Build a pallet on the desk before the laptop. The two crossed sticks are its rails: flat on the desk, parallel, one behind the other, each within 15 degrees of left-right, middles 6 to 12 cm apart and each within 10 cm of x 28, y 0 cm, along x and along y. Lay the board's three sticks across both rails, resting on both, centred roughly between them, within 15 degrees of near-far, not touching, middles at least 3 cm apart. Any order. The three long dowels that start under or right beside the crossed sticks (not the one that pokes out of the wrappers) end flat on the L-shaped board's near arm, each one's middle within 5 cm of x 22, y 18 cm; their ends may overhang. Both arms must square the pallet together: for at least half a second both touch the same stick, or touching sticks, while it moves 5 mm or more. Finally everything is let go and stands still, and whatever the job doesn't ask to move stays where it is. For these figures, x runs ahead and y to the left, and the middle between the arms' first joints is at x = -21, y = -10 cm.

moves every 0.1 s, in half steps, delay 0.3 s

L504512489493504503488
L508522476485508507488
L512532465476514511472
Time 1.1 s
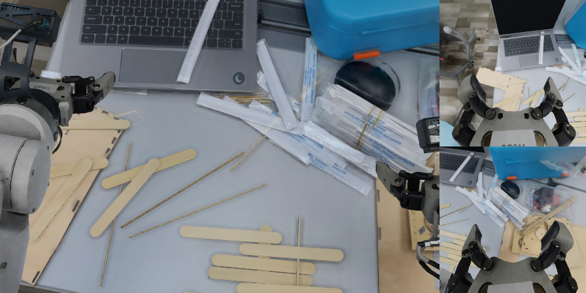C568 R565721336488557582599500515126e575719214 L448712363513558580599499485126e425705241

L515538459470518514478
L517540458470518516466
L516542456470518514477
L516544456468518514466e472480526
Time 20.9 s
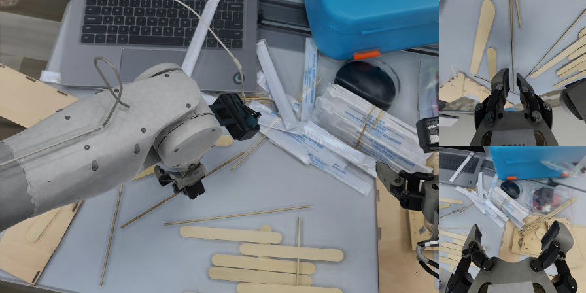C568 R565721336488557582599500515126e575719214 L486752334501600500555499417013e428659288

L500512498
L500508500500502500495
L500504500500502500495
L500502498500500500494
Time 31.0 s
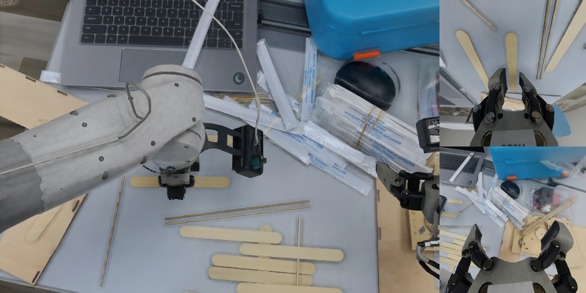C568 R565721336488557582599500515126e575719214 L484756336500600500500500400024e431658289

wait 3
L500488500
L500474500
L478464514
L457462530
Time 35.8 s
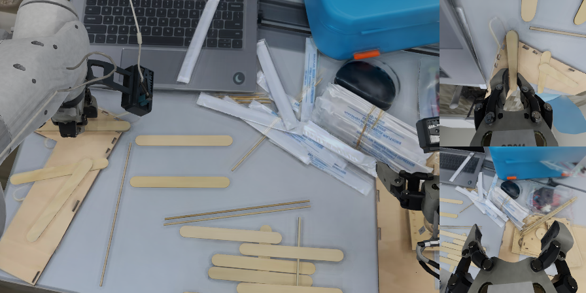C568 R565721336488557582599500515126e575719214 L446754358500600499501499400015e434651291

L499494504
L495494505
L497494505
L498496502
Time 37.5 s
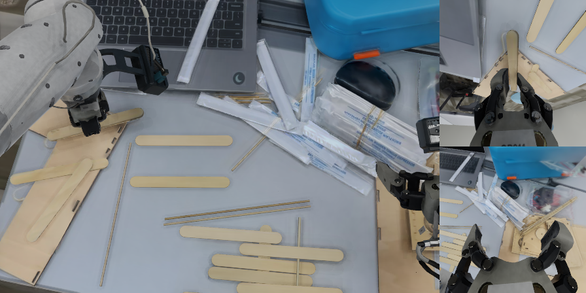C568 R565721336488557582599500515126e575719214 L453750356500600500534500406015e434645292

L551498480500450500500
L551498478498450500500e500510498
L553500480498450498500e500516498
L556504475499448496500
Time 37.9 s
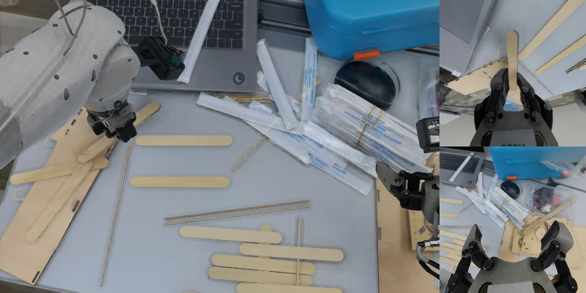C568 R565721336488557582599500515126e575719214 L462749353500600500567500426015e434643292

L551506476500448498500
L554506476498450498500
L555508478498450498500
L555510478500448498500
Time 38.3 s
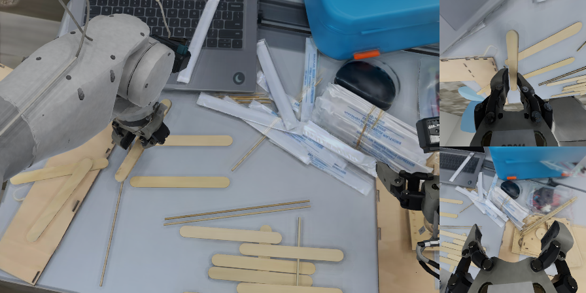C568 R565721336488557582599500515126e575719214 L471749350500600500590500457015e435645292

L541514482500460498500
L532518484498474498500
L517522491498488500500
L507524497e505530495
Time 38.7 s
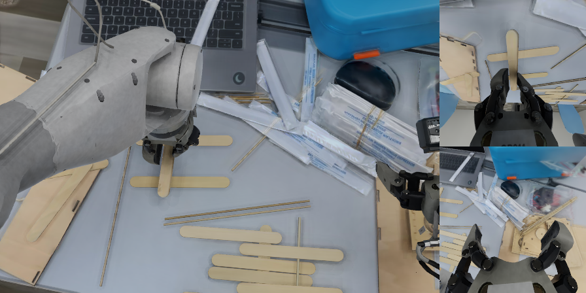C568 R565721336488557582599500515126e575719214 L481750346500600500600500493015e438648292

L500522500e501526496
L503518495
L502510498500498498514
L504504499500500498510
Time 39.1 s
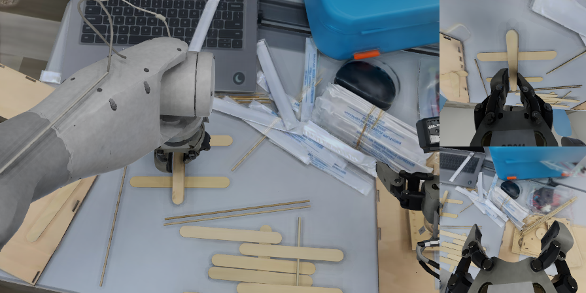C568 R565721336488557582599500515126e575719214 L483754345500600500600500500015e440652292

L502502498500500498506
hold
hold
hold
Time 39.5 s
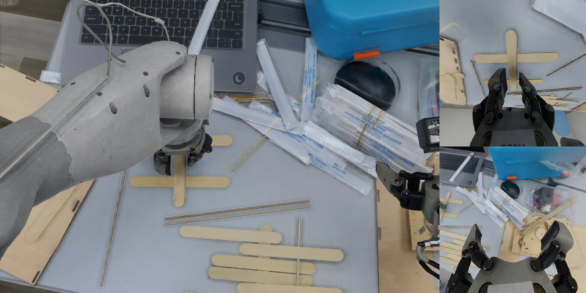C568 R565721336488557582599500515126e575719214 L484756345501600500600499501024e440654291

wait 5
L500486500
L500474500
L475466495500510500500
L450466485500520500500
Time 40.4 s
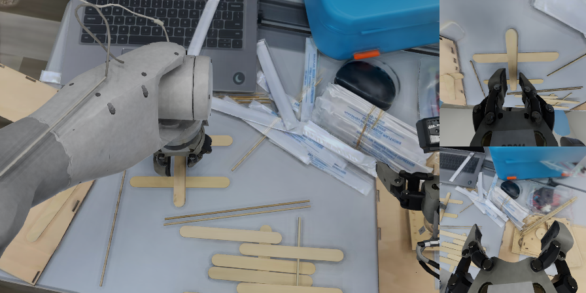C568 R565721336488557582599500515126e575719214 L484756344501600500600499501024e439653291

L414476475500530502500
L400484466500536502500
L389494460500538502500
L391496461500538500500e406480463
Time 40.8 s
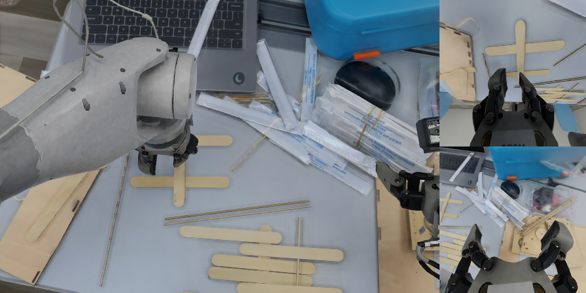C568 R565721336488557582599500515126e575719214 L477750342501600500600499491024e431648291

L391500461500538500500e411486458
L395504461498536498500
L416506467498530500500
L432504476500520502500
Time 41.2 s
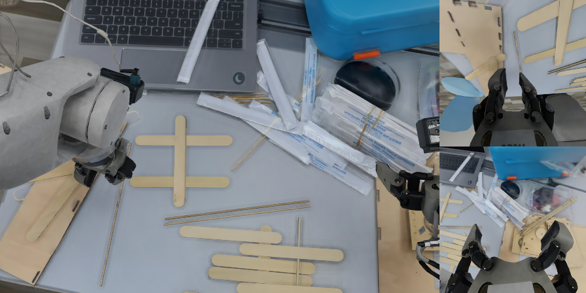C568 R565721336488557582599500515126e575719214 L455749335501600500593500464024e413642286

L469502487500510500500
L489500496
hold
hold
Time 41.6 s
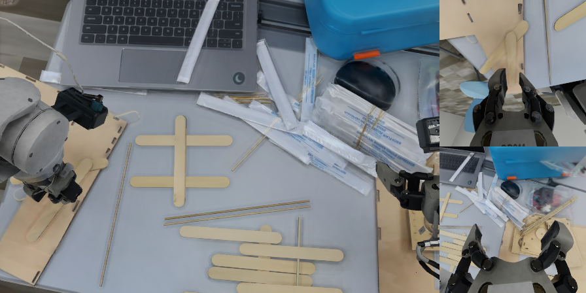C568 R565721336488557582599500515126e575719214 L440750329501600499585499448024e403639280

hold
L502514502502502500500
L502528500502504500500
L501532494
L499526494
L498516498
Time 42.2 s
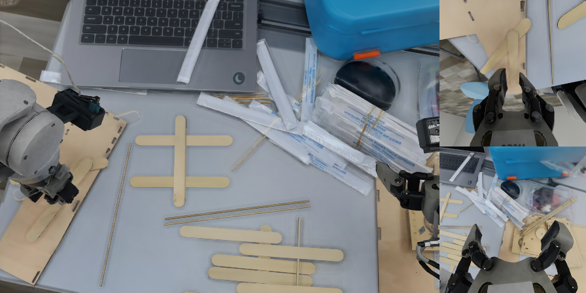C568 R565721336488557582599500515126e575719214 L440751330501600500585499447024e402640279

L498512498
L498508498498500502494
L500504498498500502494
L500502498500500500488
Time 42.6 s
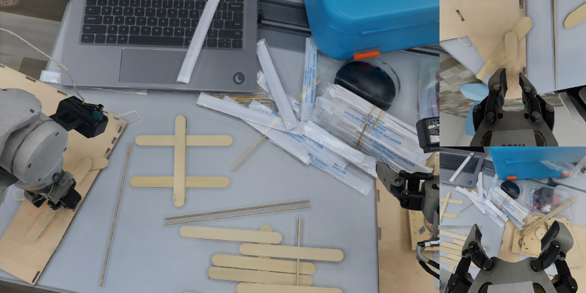C568 R565721336488557582599500515126e575719214 L440755329501600500584499446024e403642280

L498502498500500500489
L498502498500500500491
L498502498500500500492
L498502498500500500495
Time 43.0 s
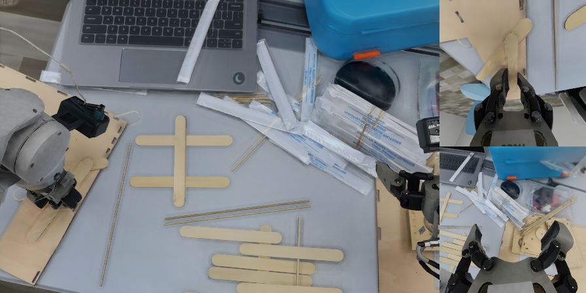C568 R565721336488557582599500515126e575719214 L440756330501600500584499446016e404642280

L498502498500500500495
L500494498500500500504
L500488498
L500472500
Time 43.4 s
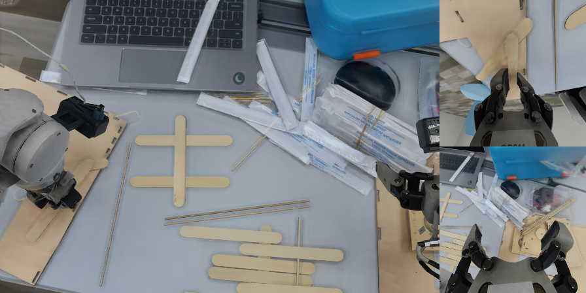C568 R565721336488557582599500515126e575719214 L440756329501600500584499446015e404642280

L501460504
L501470506
L503486506
L505496503
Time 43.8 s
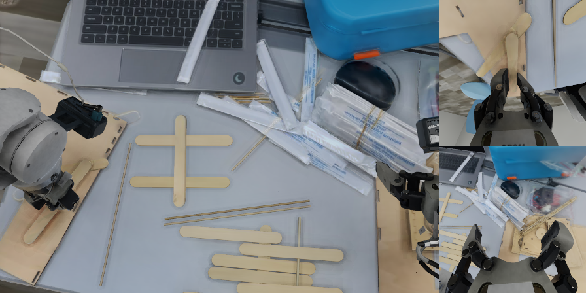C568 R565721336488557582599500515126e575719214 L440753328500600499584499446015e403641280

L504496501
L502496502
L502496502
hold
hold
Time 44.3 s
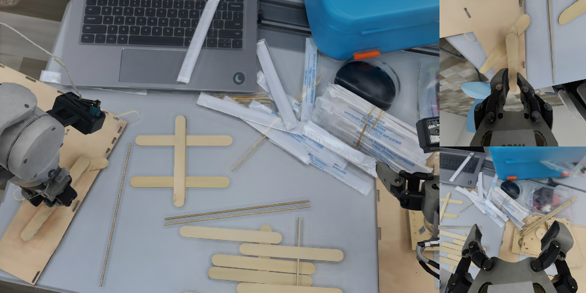C568 R565721336488557582599500515126e575719214 L440751329501600500584499446015e402639279

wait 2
L520496510500490500500
L541494521500482500500
L569494534500474500500
L582496538500466500500
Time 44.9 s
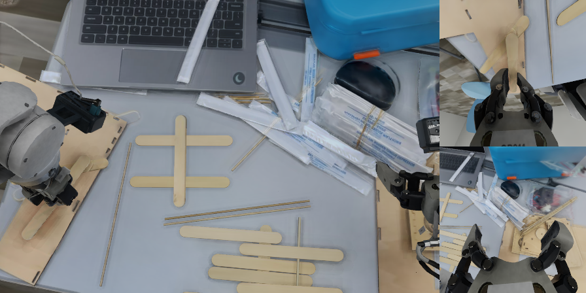C568 R565721336488557582599500515126e575719214 L440750329501600500585499448015e403639280

L589500542500464500500
L587502541500464500500
L587508541500462500500e570546524
L589512540500462500500e577552520
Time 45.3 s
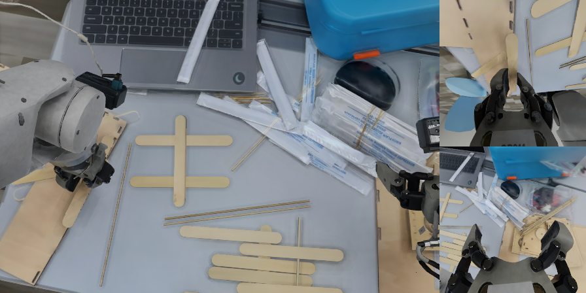C568 R565721336488557582599500515126e575719214 L453749336501600500594499467015e411642285

L571518530500472498500
L553522521500480498500
L521526512500488500500
L509528504
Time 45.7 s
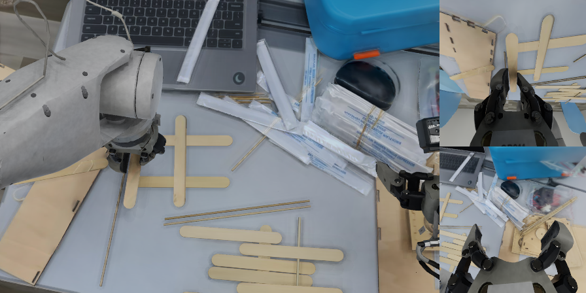C568 R565721336488557582599500515126e575719214 L470750344500600500600500492015e425650289

L500524500
L502518498
L502510500500502500514
L500506500500502500510
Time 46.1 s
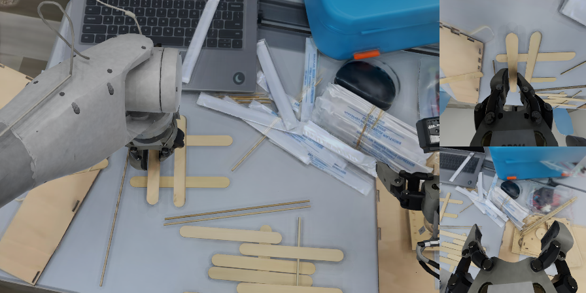C568 R565721336488557582599500515126e575719214 L474754346501600500600499500015e432654290

L500504500500500502506
L500504498
L500504498
L500504498
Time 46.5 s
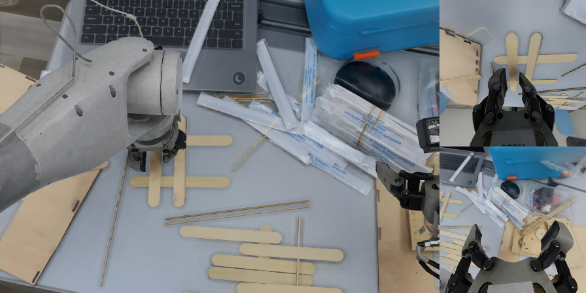C568 R565721336488557582599500515126e575719214 L474755346501600500600499500024e432655290

hold
hold
hold
hold
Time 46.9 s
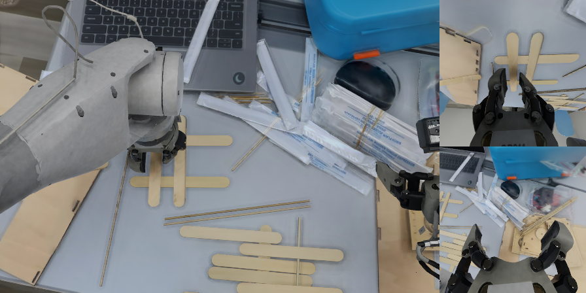C568 R565721336488557582599500515126e575719214 L474756346500600500600500500025e432655290

L500488500
L500474500
L486468501500514498500
L474470501500526498500
L457478496500538500500
L450484493500548500500
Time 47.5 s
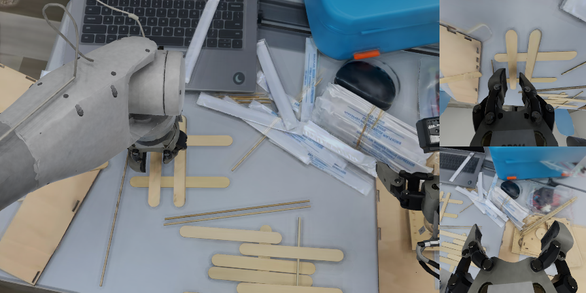C568 R565721336488557582599500515126e575719214 L474753345500600500600500497025e431654290

L444490492500552502500
L444492494500550502500
L446494492500550500500
L446494492500550500500e459492485
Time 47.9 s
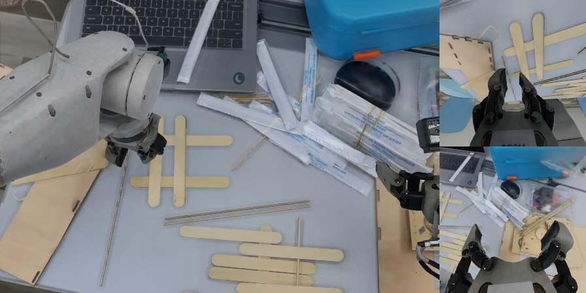C568 R565721336488557582599500515126e575719214 L467750345501600500595499468025e424649289

L446496492500550500500e461496485
L451498491500550498500
L450500491500550500500
L446500494500550502500
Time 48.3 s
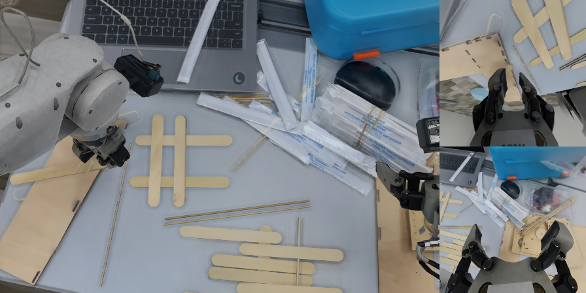C568 R565721336488557582599500515126e575719214 L456749343500600500576500435025e417645287

L446500494500550500500
L446500492500550500500
L456502494500538500500
L468502494498528500500e481506487
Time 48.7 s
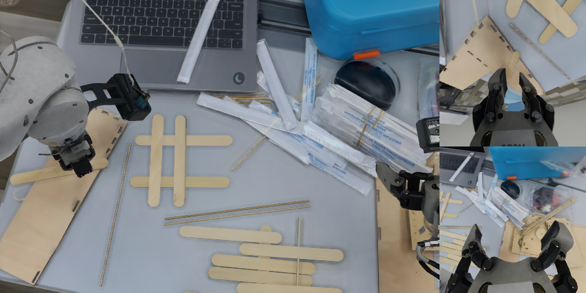C568 R565721336488557582599500515126e575719214 L447750341500600500546500411025e412643285

L484500499500514500500e488508492
hold
hold
hold
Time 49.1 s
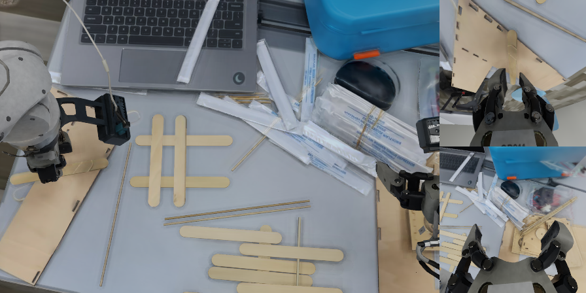C568 R565721336488557582599500515126e575719214 L438750340500600499521499402025e408643283

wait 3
L502514500500502500500
L504528499
L502532498
L500526498
L498516500
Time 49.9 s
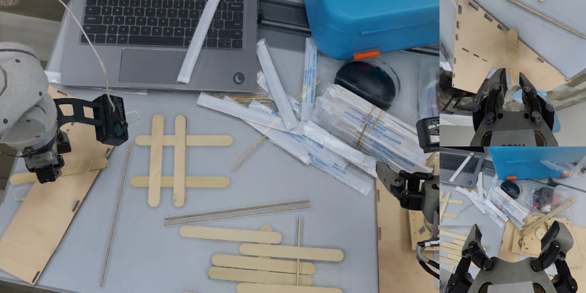C568 R565721336488557582599500515126e575719214 L439752340500600500520500402025e407644282

L500510500
L500504500500502500494
L500502500500502500494
L500502498498502500488
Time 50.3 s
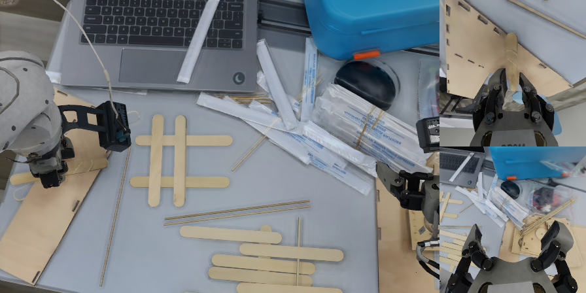C568 R565721336488557582599500515126e575719214 L439756340500600500520500402025e409646283

L500502498498500500489
L500502500500500500491
L500502500500500502492
L500502498500500502495
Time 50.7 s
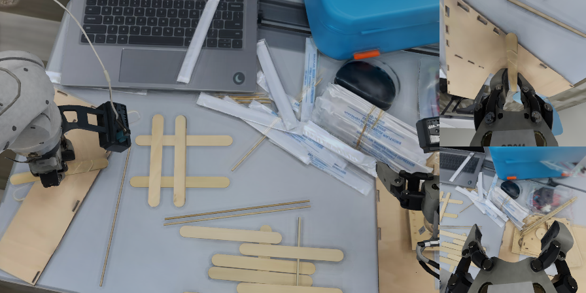C568 R565721336488557582599500515126e575719214 L439756340501600499519499402016e409647283

L500502498500500500495
L500494498500500500504
L500488498
L498472500
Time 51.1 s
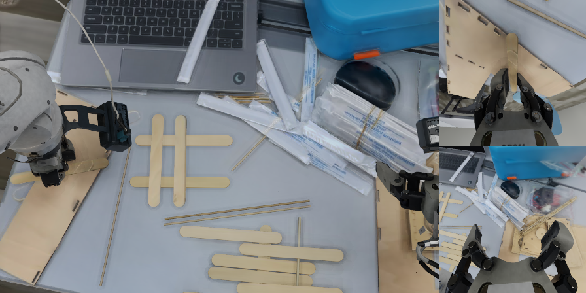C568 R565721336488557582599500515126e575719214 L439756340500600500520500402015e409646283

L498460502
L498472502
L503488504
hold
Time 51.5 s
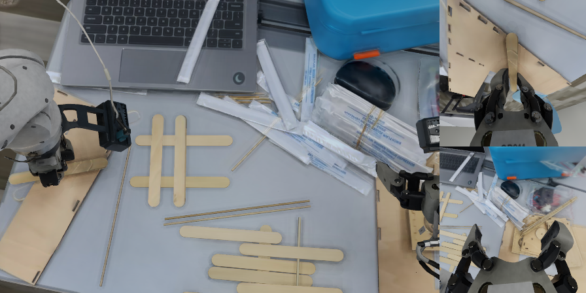C568 R565721336488557582599500515126e575719214 L439753340500600500520500402015e408645283

hold
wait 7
L518496501500488500500
L537494503500474500500
L560494507500460500500
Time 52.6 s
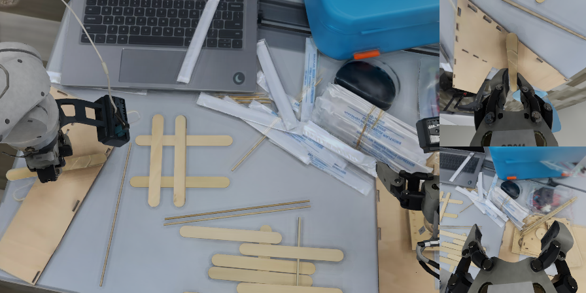C568 R565721336488557582599500515126e575719214 L439751340500600500520500402015e408643283

L572496507500452500500
L578498504500450500500
L578500504500448498500
L578502504500448498500
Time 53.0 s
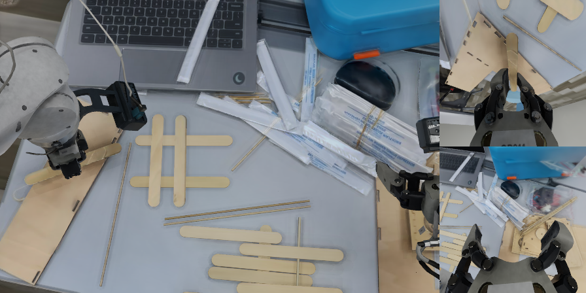C568 R565721336488557582599500515126e575719214 L447749341500600500542500409015e411644285

L576502506500448500500
L578502504498448500500e547536510
L578504506500448500500e548538507
L582508503500448498500
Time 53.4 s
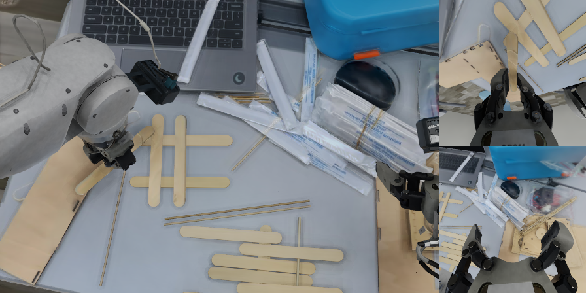C568 R565721336488557582599500515126e575719214 L463749343500600500573500432015e420647288

L580508503500448498500
L578510504500448498500
L576512506500448500500
L562516503500460500500
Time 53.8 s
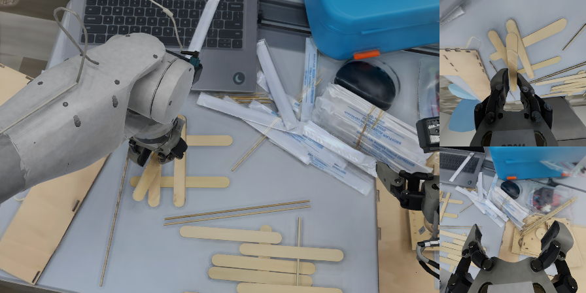C568 R565721336488557582599500515126e575719214 L478749344500600500593500464015e430653290

L545518502500470500500
L517524503500484500500
L506526501
L498524498
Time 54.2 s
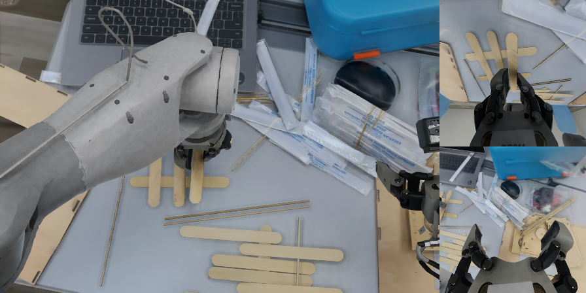C568 R565721336488557582599500515126e575719214 L491751345500600500600500496015e442658290

L498518498
L498510498500500500514
L498506500500500500510
L498504500500500500506
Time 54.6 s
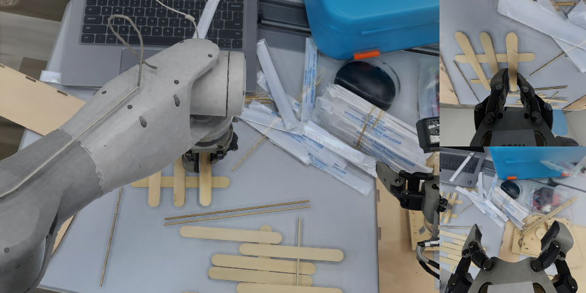C568 R565721336488557582599500515126e575719214 L493755345501600500600499500015e446661290

L498504498
L498504498
hold
hold
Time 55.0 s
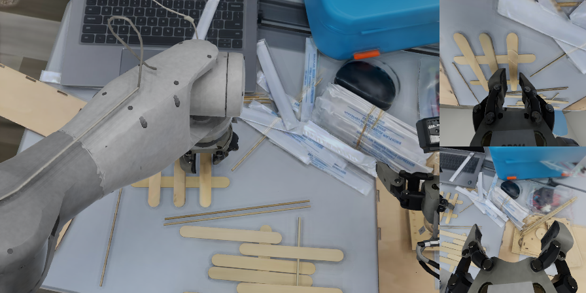C568 R565721336488557582599500515126e575719214 L493756345501600500600499500024e446662289

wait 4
L500486500
L500474500
L505468495500514500500
L512470488500528500500
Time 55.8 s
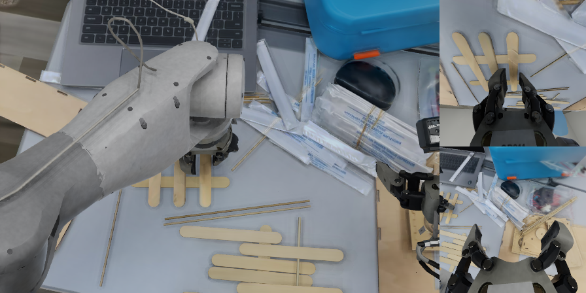C568 R565721336488557582599500515126e575719214 L493756345501600500600499500024e446661289

L516478477500544500500
L517484472500554500500
L517490470500556500500
L517492470500556502500
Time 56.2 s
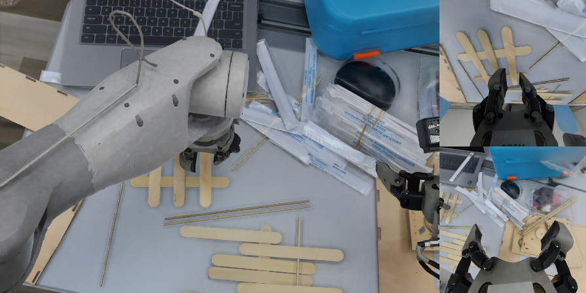C568 R565721336488557582599500515126e575719214 L494751343501600500599499487024e443658290

L516494468500556502500
L516496468500556500500
L517498470500556500500
L515500471500556502500
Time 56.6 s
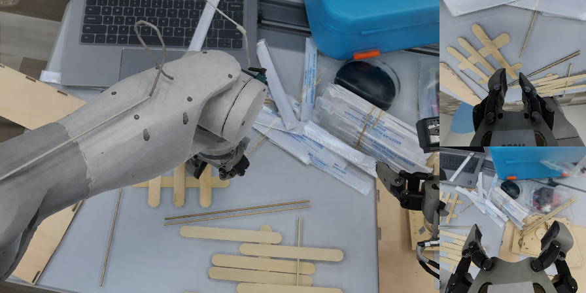C568 R565721336488557582599500515126e575719214 L498749338501600500586499449024e442655291

L517500470500556502500e502498500
L521500470500558500500e502500500
L522502465498556498500
L520502466498556500500
